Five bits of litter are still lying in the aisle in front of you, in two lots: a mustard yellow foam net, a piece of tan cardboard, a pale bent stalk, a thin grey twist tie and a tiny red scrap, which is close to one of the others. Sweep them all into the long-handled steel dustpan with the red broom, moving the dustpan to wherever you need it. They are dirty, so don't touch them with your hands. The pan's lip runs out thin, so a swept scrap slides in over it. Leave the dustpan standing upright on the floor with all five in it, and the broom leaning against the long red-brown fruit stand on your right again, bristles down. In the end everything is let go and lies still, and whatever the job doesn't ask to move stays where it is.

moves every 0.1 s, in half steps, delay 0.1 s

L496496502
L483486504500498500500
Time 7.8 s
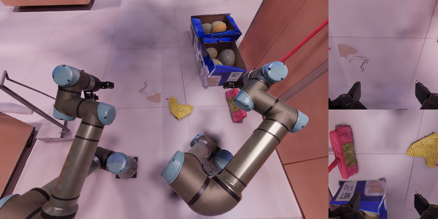C561 R598661376499588547400500499087 L414657373498586551400501496087

L465470510500496498500
L442452514500494496500
L422438518500492496500
L401428520502490496500
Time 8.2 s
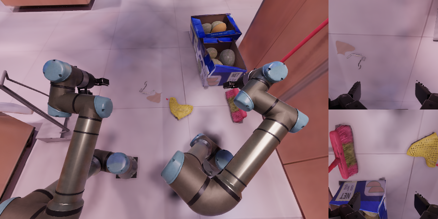C561 R598661376499588547400500499087 L407651375498586551400502493087

L379420520504490496500
L358414514507488495500
L339410506510488497500
L324410492512486499500
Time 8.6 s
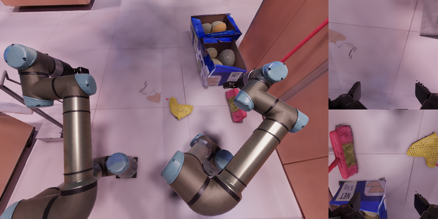C561 R598661376499588547400500499087 L385636378497584554401505486087

L309410476514488501500
L303412460514486503500
L303420442516486506500
L313428426515486508500
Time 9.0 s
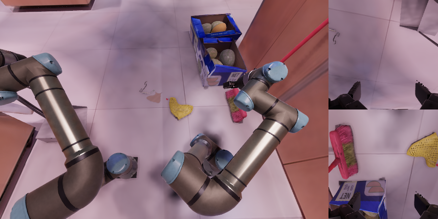C561 R598661376499588547400500499087 L351620373491579560402506479087

L328436416515488510500
L350444414511490511500
L378456419509492511500
L408468434507494509500
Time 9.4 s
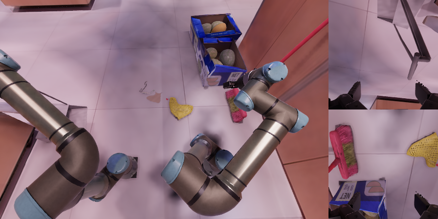C561 R598661376499588547400500499087 L321609359482573566404502472087

L444482458506496505500
L474490481
L492496495
hold
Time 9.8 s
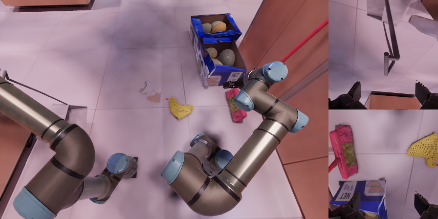C561 R598661376499588547400500499087 L311605352478571568405500469087

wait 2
R515508512502500502500
R554532540503504506500
R613566576509508511500
R667604594512512515500
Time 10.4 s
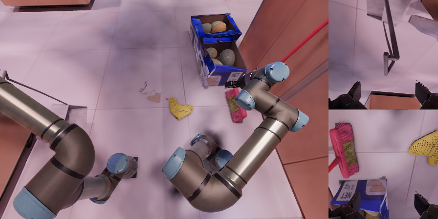C561 R603664380498587549400497500087 L311605352478571568405500470087

R702632589518514516500
R717650565520516516500
R707652535523516514500
R680640506521516512500
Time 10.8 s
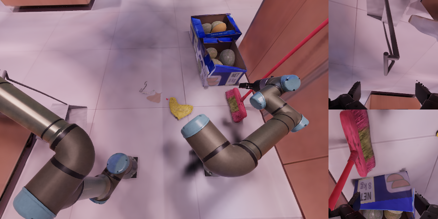C561 R638687395494581559401487508087 L311605352478571568405500470087

R638614490519514510500
R586574487514510505500
R539534494506504503500
R510508499
